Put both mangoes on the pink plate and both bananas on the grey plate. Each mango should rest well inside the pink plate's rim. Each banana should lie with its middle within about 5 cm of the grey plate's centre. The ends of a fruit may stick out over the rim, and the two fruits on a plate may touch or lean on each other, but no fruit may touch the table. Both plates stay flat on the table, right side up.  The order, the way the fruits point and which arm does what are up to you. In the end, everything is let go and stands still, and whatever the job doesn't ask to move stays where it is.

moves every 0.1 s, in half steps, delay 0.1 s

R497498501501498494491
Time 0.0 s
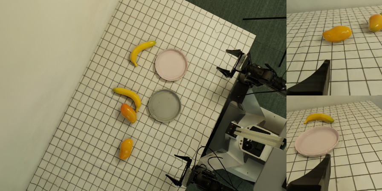C587 R604824314419535546553513584101 L537827177414534538544511589101

R496496500502498489491
R485498503500494477488
R476498505501490466492
R460498509502486462488
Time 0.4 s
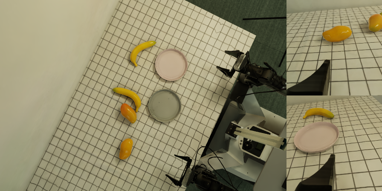C587 R603825314421543544552509585087 L537827177414534538544511589101

R448494514502482462491
R432494518502480464488
R423496525503478467492
R416498525503478471488
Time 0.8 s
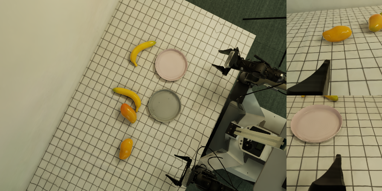C587 R596826316431562536546499589072 L537827177414534538544511589101

R413500526501478475491
R414504528500480477500
R415506531500482479500
R417510530499482481500
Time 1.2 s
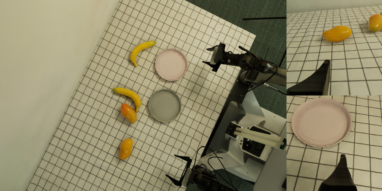C587 R582827320437573528534494594061 L537827177414534538544511589101

R419514527499480481500
R420516525497480482500
R419514524497480485500
R420516525496478486500
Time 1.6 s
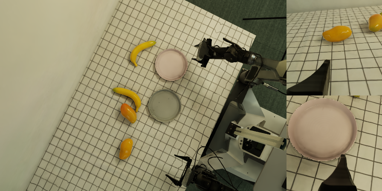C587 R568830324443580520523492597061 L537827177414534538544511589101

R421518524495478488500
R421518524494478490500
R421518524494478490500
R421518524495476493500
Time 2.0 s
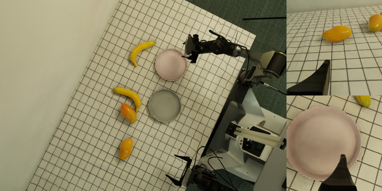C587 R555832328446584511511494599061 L537827177414534538544511589101

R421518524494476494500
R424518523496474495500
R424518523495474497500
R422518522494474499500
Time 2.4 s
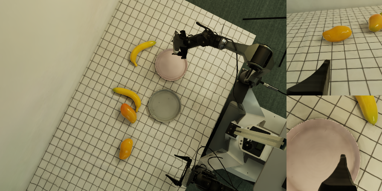C587 R541835332448585502498496600061 L537827177414534538544511589101

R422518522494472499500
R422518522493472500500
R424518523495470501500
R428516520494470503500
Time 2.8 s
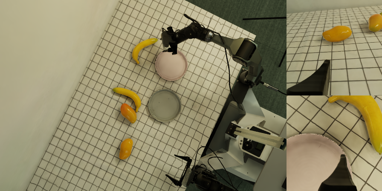C587 R527839336448585492483499599061 L537827177414534538544511589101

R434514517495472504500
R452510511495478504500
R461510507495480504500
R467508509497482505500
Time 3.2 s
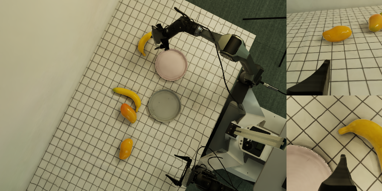C587 R516841340448584483470501596061 L537827177414534538544511589101

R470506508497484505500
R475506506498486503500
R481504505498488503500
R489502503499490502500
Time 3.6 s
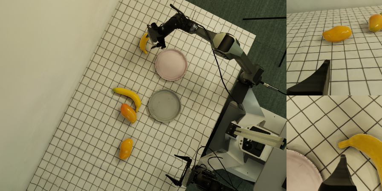C587 R511842341447582478463501593061 L537827177414534538544511589101

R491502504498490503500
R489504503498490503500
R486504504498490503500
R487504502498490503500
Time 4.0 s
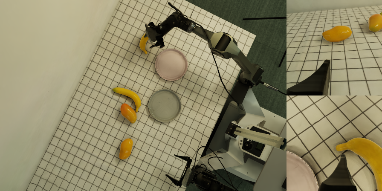C587 R508843342447581475459501591061 L537827177414534538544511589101

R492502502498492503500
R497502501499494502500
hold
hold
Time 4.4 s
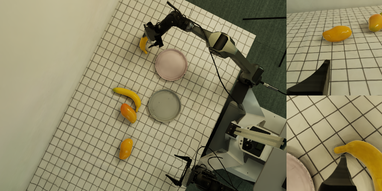C587 R507844342447580473456501590061 L537827177414534538544511589101

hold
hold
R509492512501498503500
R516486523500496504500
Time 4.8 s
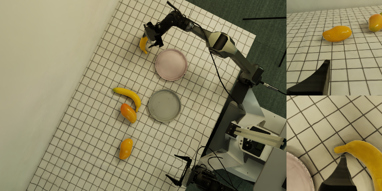C587 R507844342447580473455500589061 L537827177414534538544511589101

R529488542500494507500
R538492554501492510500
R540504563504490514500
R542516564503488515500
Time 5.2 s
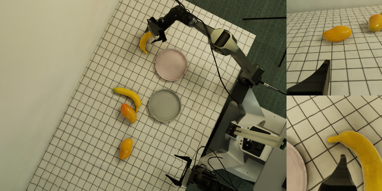C587 R511842349444578472452498588061 L537827177414534538544511589101

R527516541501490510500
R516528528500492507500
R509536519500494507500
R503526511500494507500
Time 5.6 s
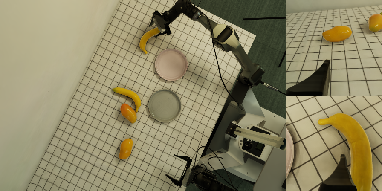C587 R516845357440574470449494586061 L537827177414534538544511589101

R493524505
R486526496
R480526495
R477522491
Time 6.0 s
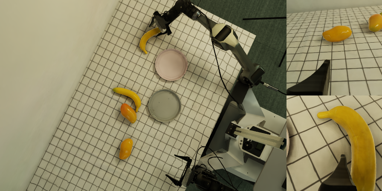C587 R516850358440573468447493585061 L537827177414534538544511589101

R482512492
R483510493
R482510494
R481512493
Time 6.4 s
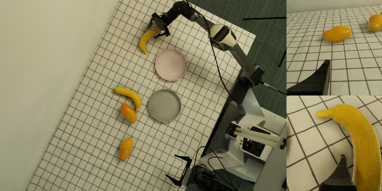C587 R514852357440573468446493584061 L537827177414534538544511589101

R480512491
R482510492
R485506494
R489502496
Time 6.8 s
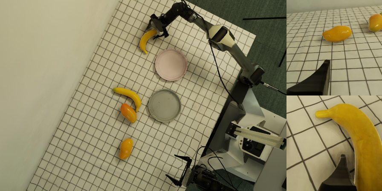C587 R512854356440573468446493584061 L537827177414534538544511589101

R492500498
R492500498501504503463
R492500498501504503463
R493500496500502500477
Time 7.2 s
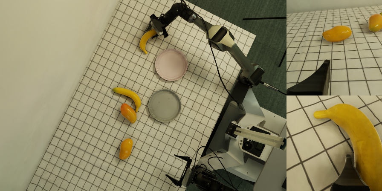C587 R512855356439573468447492584041 L537827177414534538544511589101

R498498496500500500490
R499498497500500500490
R500498500502500501491
hold
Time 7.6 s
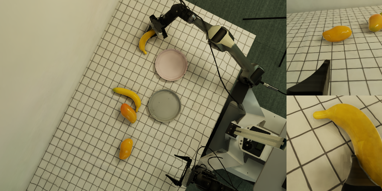C587 R511855356439573468447492585034 L537827177414534538544511589101

hold
hold
hold
hold
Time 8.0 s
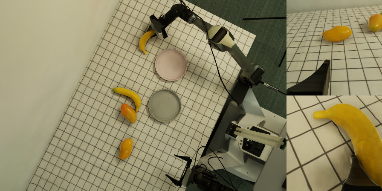C587 R511855356439573469448492585034 L537827177414534538544511589101

R503484495500498500504
R506472490
R510458471498496496500
R512452456497494494500
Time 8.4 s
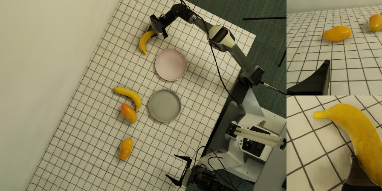C587 R511853355439573469448492585034 L537827177414534538544511589101

R512460435496492491500
R514470420494490487500
R516482414492488486500
R517488412492488486500
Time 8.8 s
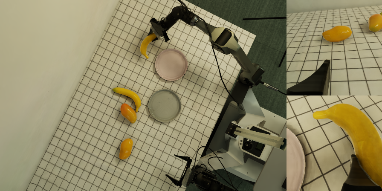C587 R513845346442574466444494583034 L537827177414534538544511589101

R517492412494490487500
R517492412496490486500
R516494414497492489500
R513494418497492489500
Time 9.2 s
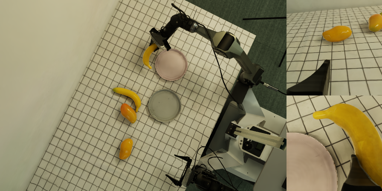C587 R515843331450576460438501579034 L537827177414534538544511589101

R511496421499492490500
R511498421499494490500
R511498421499494490500
R511500421499494490500
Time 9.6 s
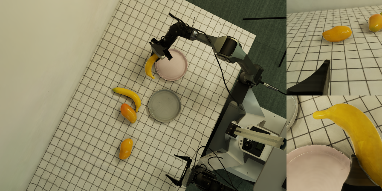C587 R517842317456578456434505575034 L537827177414534538544511589101

R513500422500494493500
R513502422500494493500
R513502422500494493500
R511502421500494493500
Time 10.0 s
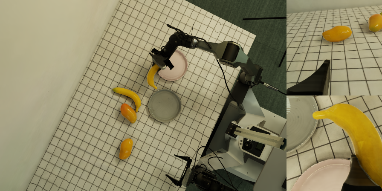C587 R519842303461580454431508572034 L537827177414534538544511589101

R511504421501494494500
R511504421501494494500
R513506422501494494500
R513508422501494494500
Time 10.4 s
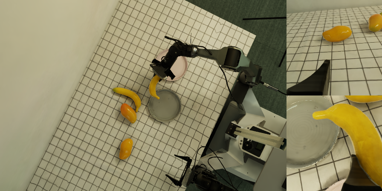C587 R521842289466581452428510569034 L537827177414534538544511589101

R513510422501494494500
R513510422501494494500
R511514425500494496500
R511514434502494497500
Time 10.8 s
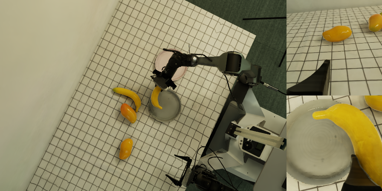C587 R523844275470582451426512566034 L537827177414534538544511589101

R508512451
R504518465
R501522475501500498500
R500524479
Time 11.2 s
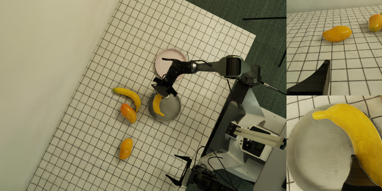C587 R525846267472582451424512564034 L537827177414534538544511589101

R501524482
R501524487499500497500
R501526491
R501528494
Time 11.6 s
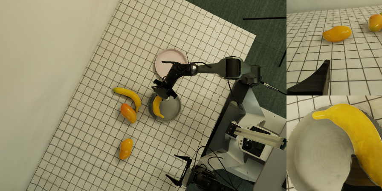C587 R525848265472582451424512564034 L537827177414534538544511589101

R500528496
R500530496
R500528496
R500522496
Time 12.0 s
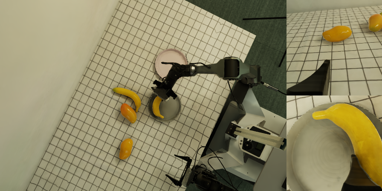C587 R524850264472582451424512564034 L537827177414534538544511589101

R502516497
R502512497
R501512498
R501512498
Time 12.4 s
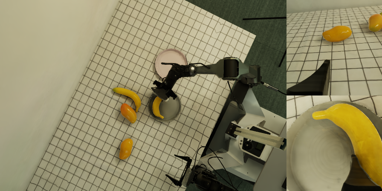C587 R524851264472582451424512564034 L537827177414534538544511589101

R501510498
R501506498
hold
hold
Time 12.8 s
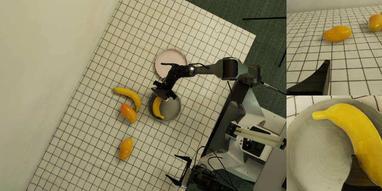C587 R525853264473583451424513564034 L537827177414534538544511589101

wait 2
R500500500500500500514 L500500500492502498495
R500500500500500500513 L498498499482504494495
R500500500500500500508 L496500500471506490492
L493498500462510485494
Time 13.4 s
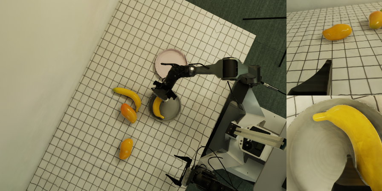C587 R525853264473583451424513564046 L537828177415538537545515588095

R504486509 L487500502459512483500
R508472518 L484500504458514480500
R521454528503500499500 L475500506458516480500
R530436543 L470502508458518480500
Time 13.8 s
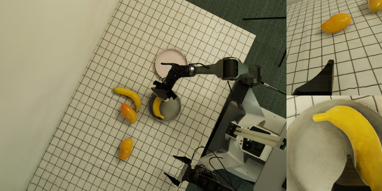C587 R525851264472582451424512564046 L535828177422554533553529580091

R545436550509500501500 L463502511460520481500
R555442553513500501500 L458504512460522481500
R566452553518502501500 L451506513461524480500
R570458555518502501500 L445508514465526477500
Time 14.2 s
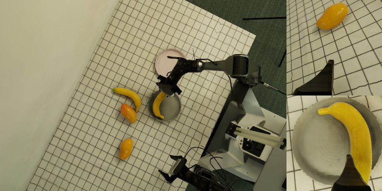C587 R531842272470584455424507564046 L529828178432569526565540564091

R570462555520504502500 L439510517467528476500
R568462558521506503500 L435510520470530476500
R568464558523506504500 L431512520475532476500
R567464560522506506500 L428514520476534477500
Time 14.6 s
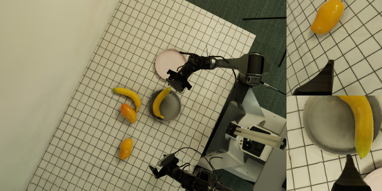C587 R543835279469588464424500565046 L519829181446581521580541545091

R565466559523508509500 L425516521481538477500
R567466560523508509500 L425520521482538476500
R567466560524508507500 L424516523487538479500
R567468560524510507500 L427518522490538478500
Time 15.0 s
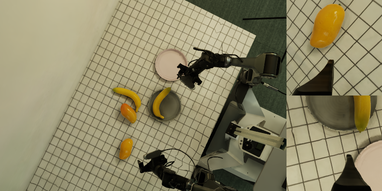C587 R554830287465590475425489566046 L505832184462590521591534522091

R567468560524510507500 L427518522493540480500
R567470560524510510500 L427518522495542481500
R567470560524510510500 L429518523499544481500
R568470558527510509500 L431518522501544482500
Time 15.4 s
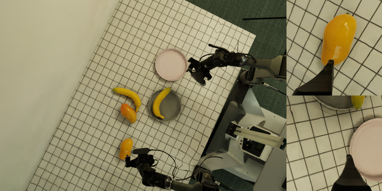C587 R565825296460591488428478566046 L491834187475594523597526499091

R568470558527512509500 L444514521502538485500
R570472559527512509500 L456512516504534486500
R571472560528512507500 L478508510503520490500
R567474556528512507500 L494504506504510493500
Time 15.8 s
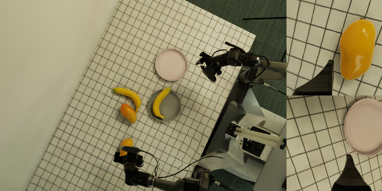C587 R575819304455589503433464565046 L480837190487595527596519479091

R550482541520508505500 L504502505503504495500
R545488533520508502500 L504500505
R542490531517508503500 L503500502
R540488530517508503500 L503500502
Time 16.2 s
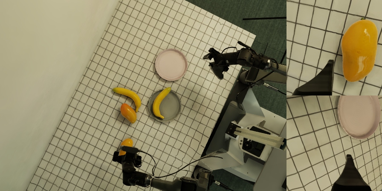C587 R583816310451586515437454563046 L479837190488595528595518477091

R535490527515508502500 L503500502
R527492521512506500500
R524494519510506499500
R522494518509506501500
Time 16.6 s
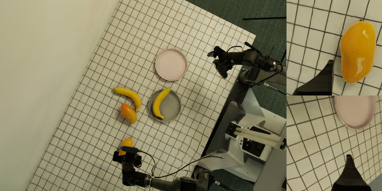C587 R587814314450584522440448561046 L480837190490595529596517477091

R523496516507506500500
R523496516507506500500
R523496516509506501500
R520498514507504500500
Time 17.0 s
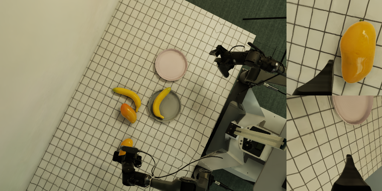C587 R590813315450583526442446560046 L480837190490595529596517477091

R516498512505504499500
R511498509
R509498505
R509500505
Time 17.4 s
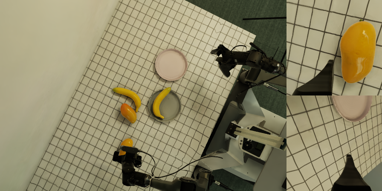C587 R591813316450582528442444560046 L480837190490595529596517477091

R509500505
R507500504
R505500503
hold
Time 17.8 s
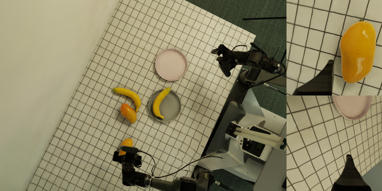C587 R592813317450582529442444559046 L480837190490595529596517477091

hold
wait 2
L497526510
L493552517
L491572523
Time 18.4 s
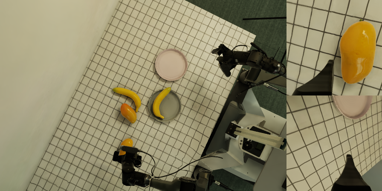C587 R592813317451582529442444560046 L480839191491595529596516477091

L491582527
L495566525
L497548521
L499528513
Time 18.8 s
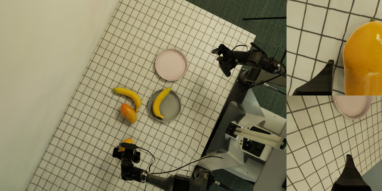C587 R592813317451582529442444560046 L478850193491595529596516477091

L501518510
L503512506500500500494
L503508506500500500494
L505508507500500500488
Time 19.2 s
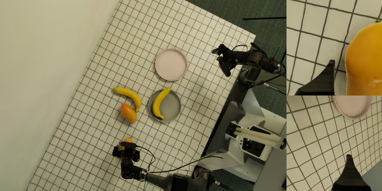C587 R592813317451582529442444560046 L478852194491595529596516477087

L503506506500500500488
L503506506499500502488
L504504505499500502488
L503504502500500500488
